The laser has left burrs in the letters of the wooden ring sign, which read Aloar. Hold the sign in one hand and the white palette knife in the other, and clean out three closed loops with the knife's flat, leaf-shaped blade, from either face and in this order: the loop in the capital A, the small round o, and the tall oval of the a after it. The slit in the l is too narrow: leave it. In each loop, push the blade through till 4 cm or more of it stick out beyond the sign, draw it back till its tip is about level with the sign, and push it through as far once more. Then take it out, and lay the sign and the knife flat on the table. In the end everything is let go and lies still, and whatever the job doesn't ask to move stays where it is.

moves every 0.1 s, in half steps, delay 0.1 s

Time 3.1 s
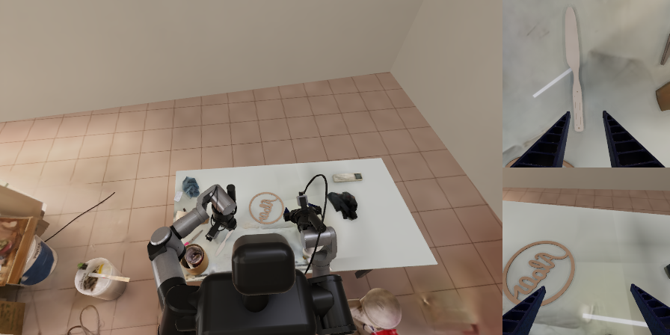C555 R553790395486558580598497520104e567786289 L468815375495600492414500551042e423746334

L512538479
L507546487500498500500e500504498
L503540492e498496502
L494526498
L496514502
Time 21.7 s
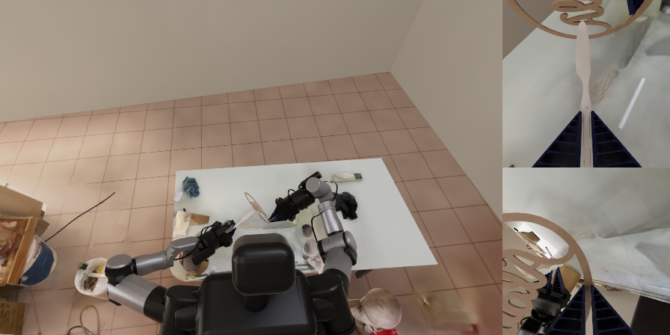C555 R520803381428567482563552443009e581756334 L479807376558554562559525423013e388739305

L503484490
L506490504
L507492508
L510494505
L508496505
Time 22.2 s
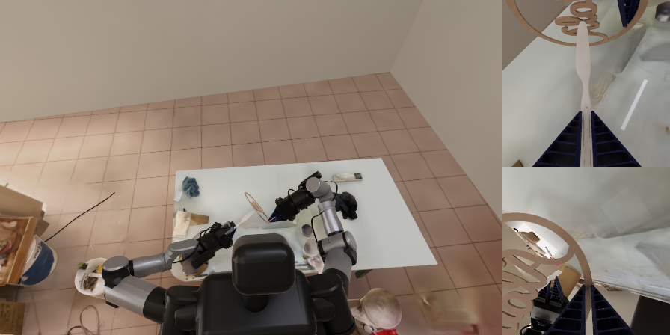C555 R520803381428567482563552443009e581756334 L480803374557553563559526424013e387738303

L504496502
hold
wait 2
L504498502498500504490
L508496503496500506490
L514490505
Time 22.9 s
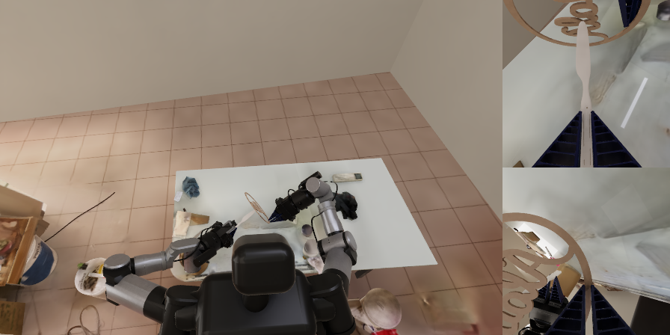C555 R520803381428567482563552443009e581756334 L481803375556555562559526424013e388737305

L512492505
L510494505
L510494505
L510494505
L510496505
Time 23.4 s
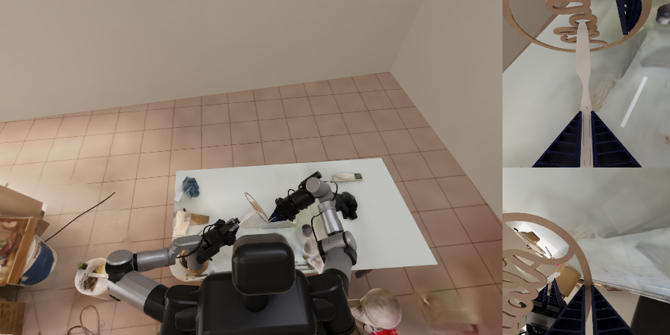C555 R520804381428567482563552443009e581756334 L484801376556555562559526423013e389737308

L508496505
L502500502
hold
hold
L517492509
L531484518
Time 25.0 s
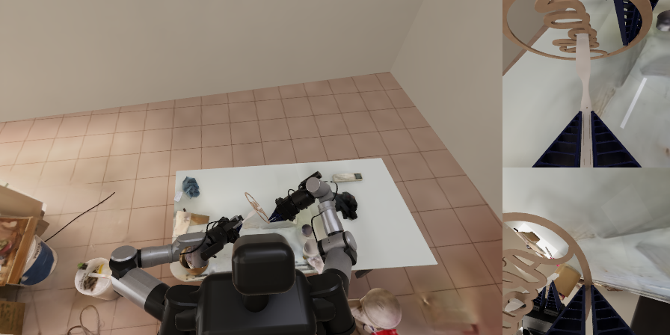C555 R520804381428567482563552443009e581756334 L489799379556555562559526423013e392737312

L506496504e502512496
L464514481
L441532466
L449528468
L468518480
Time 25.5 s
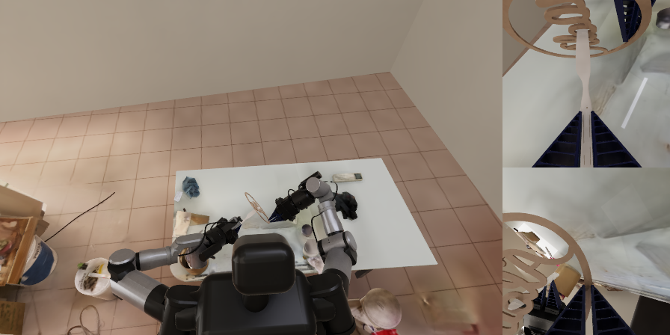C555 R520804380428567482563552443009e581756334 L485801377556555562558527423013e390738309

L477498488498502498490
L473480490498504496490
L467474492496502496490
L471470494496502496490
L486476499
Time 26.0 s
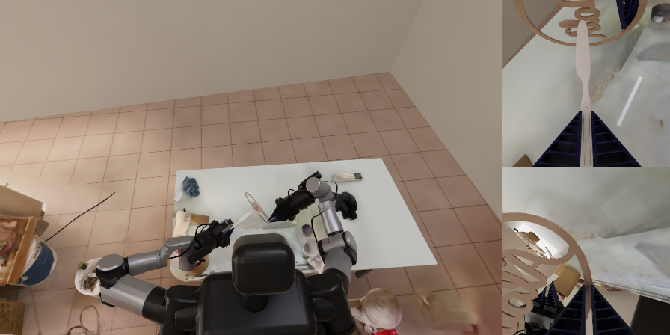C555 R520804380428567482563552443009e581756334 L478800373558556559558523422013e385732303

L498488502
L506494504
L508494505
L511494507
L508494505
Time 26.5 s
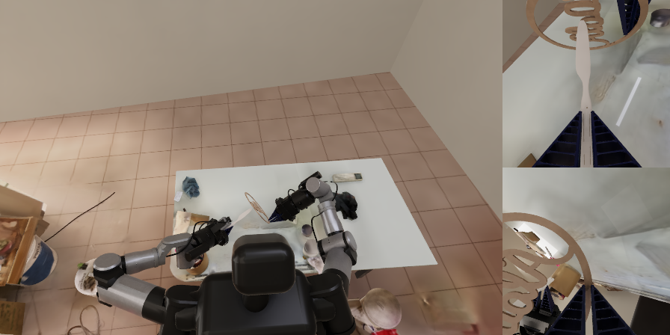C555 R520804380428567482563552443009e581756334 L477796374559556559558522421013e384728303

L504498502
hold
hold
hold
L504498502498500500490
L506498504496500502490
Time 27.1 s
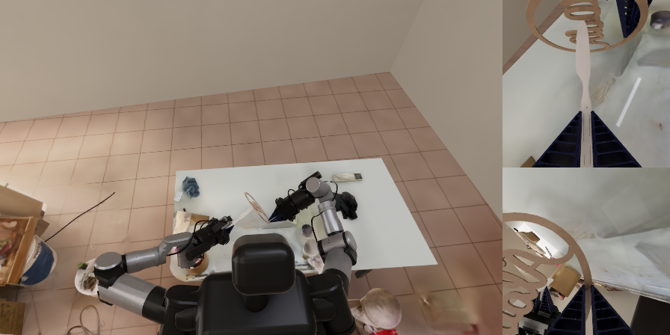C555 R520804380428567482563552443009e581756334 L478796374559556559557522421013e385728304

L509494507
L511494507
L513492507
L515490509
L527484518
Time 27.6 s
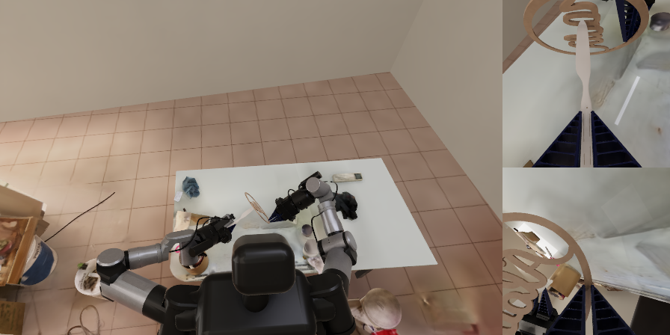C555 R520804380428567482563552443009e581756334 L480795375558557558557522421013e386727307

L536480523
L542476527
L540478527
L504496504
L469514482
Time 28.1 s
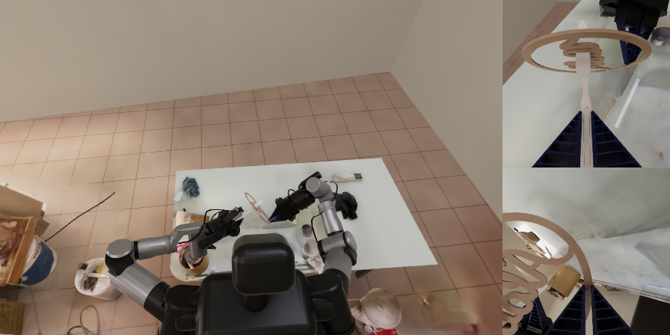C555 R520804380428567482563552443009e581756334 L489790381559557558557522421013e391728315

L452524473
L456522473
L492504497
L529486518
L546474529
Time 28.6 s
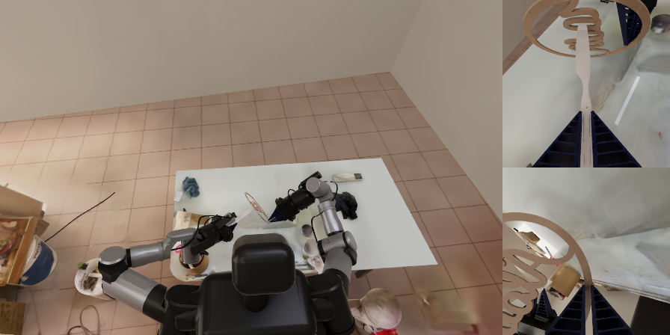C555 R520804381428567482563552443009e581756334 L482794377558558558557521421013e387727308

L544474529
L504494506e500510498
L471512484e477506466
L464520481
L475512484
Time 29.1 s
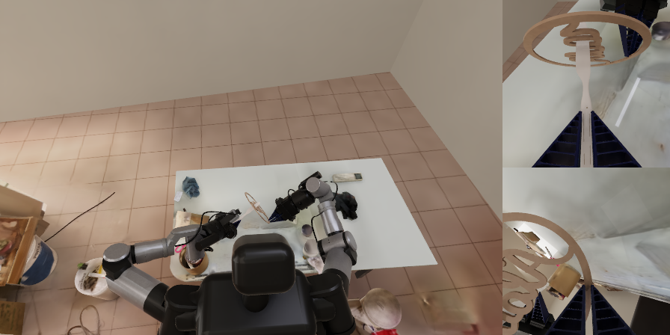C555 R520804381428567482563552443009e581756334 L486792379558557558557522421013e390729312

L475510486
L477510488
L481508489
L485506491
L487504493
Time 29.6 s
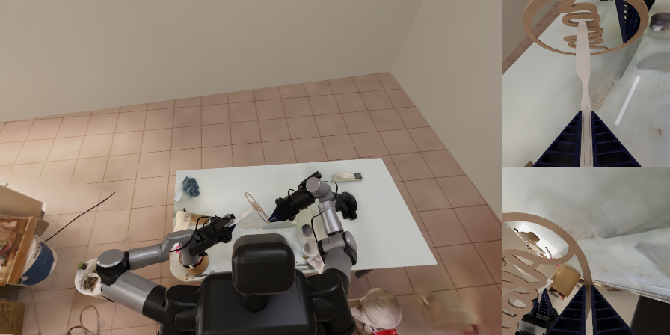C555 R520804381428567482563552443009e581756334 L480795375558557558557522421013e386728306

L492502497
L492502497
L490502497
L488504495
L492502497
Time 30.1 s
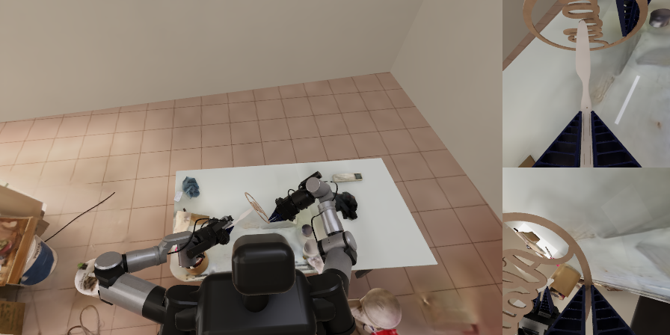C555 R520804381428567482563552443009e581756334 L478796374558557558557522421013e385728304

L496500498
hold
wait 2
R509502507506496496492 L488506495496492500490
R515502517511494491492 L479514490490484501490
R529508536522486478492 L479522490484476501490
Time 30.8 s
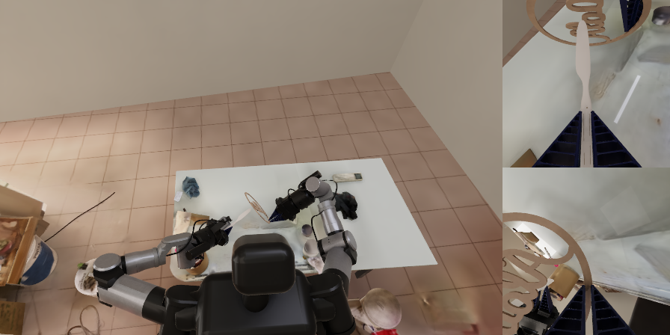C555 R520804381429568482564553445009e581756334 L476797373557558558559521422013e384728303

R540516551532480470492 L481524491482470501490
R543516561538478465492e502454526 L492526495480468501490
R545522563541476463492e505462520 L496530498476464502490
R543524561543472461492 L500528504478464502490
R539524559541474461492 L501530508480466501490
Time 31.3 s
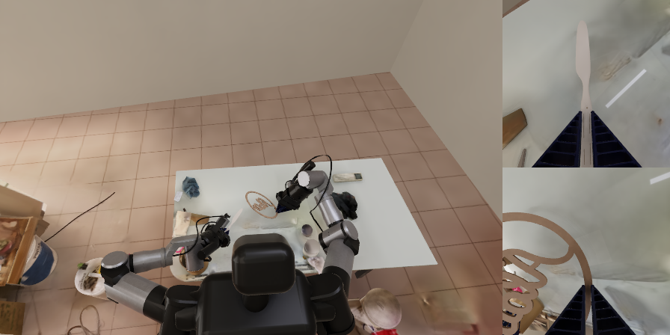C555 R531809396456590498587543477009e581747340 L471805372536571560581508442013e389735307

R532526556541474461492 L501536510478466502490
R528530554543472461492 L503540512478464502490
R519532543538476467492 L503540512482468503490e548550530
R516536533532478472492 L503542510484472503490e546546521
R512538523524484476492 L502546506486478501490
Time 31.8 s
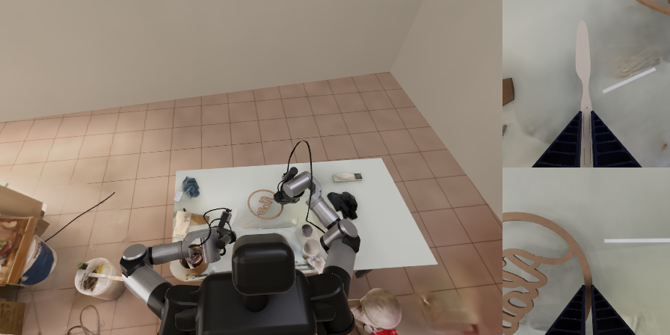C555 R539816410485595527599513509009e581747339 L471815374516583554595501469013e399746317

R507538516519486481492 L502544506488482501490
R501534508511492489492 L500536502492488501490
R500530502506496494492 L500528500496496500490
R500520502 L500520500
R500514498 L500512500
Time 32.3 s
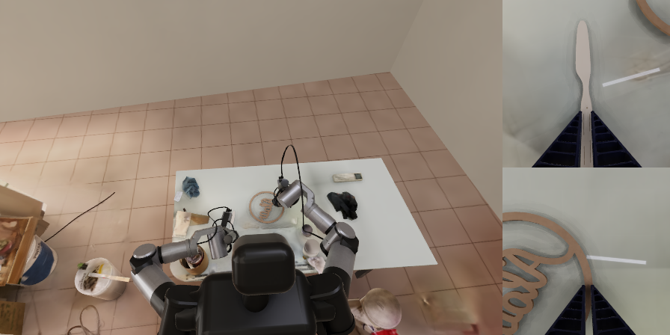C555 R540824414494592538598499518009e580751338 L471824375510586549598500480013e405752319

R502506500 L502506500
L502504498
L502502498
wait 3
R500502500500500500522 L502502498500500500524
R500500500500500500522 L502500498500500500524
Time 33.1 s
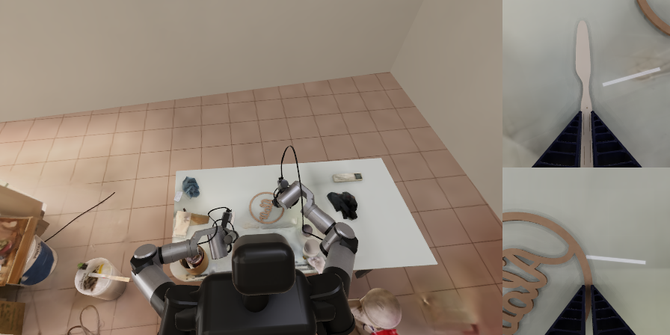C555 R540825414494592538598499518011e580751337 L471825375510587549598500480016e406753318

R500500500500500500515 L502500500500500500517
hold
hold
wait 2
R500484500 L500482500
R500466500 L500466500
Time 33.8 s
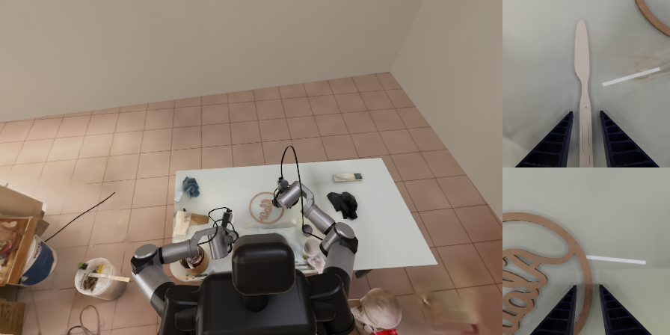C555 R540825414494592538598499518029e580751337 L471825374510587549598500480035e406753318

R506436494502500500530 L487438509502500500525
R513420483502500502530 L475422512500500500525
R514422477502500502517 L469422518502500500513
R518432473 L467432518
R512454477 L471454514e481478491
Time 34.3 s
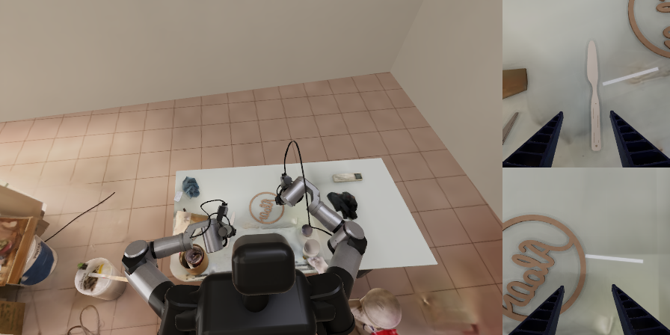C555 R543809409494592538598498518059e587746337 L467810376510587548598500480060e401744320

R509472485 L481468511e487490493
R505488492 L490488503
R504494498 L494496502
hold
hold
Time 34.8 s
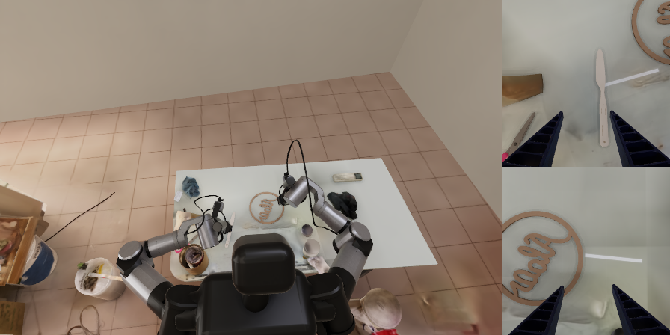C555 R545804406494592538598498519059e591744336 L464804378510587549598500480060e399741319

hold
hold
hold
hold
hold
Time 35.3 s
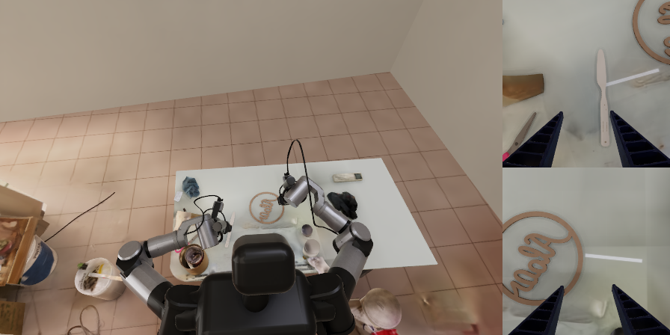C555 R545804406494592538598499518059e591744336 L463804378510587549598500481060e398741319

hold
hold
hold
hold
hold
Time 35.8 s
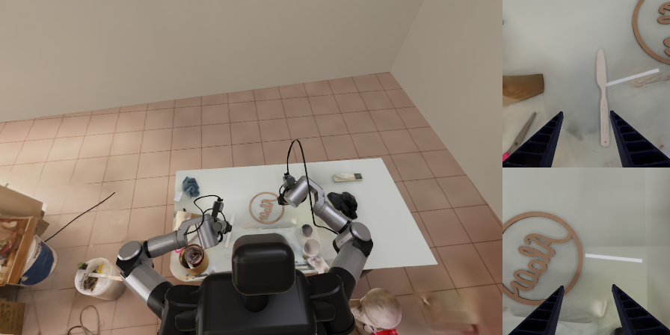C555 R545804406494592538598499518059e591744336 L463804378510587549598500480060e398741319

hold
hold
hold
hold
hold
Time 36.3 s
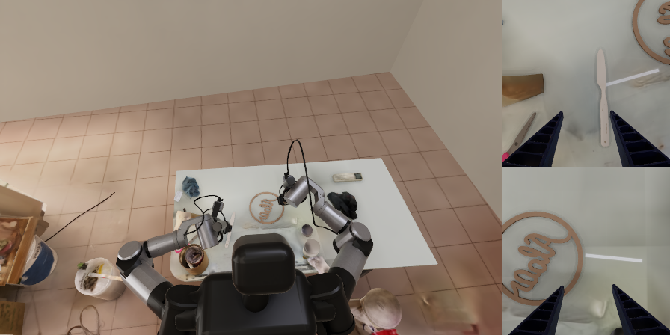C555 R545804406494592538598499518059e591744336 L463804378510587549598500480060e398741319

done
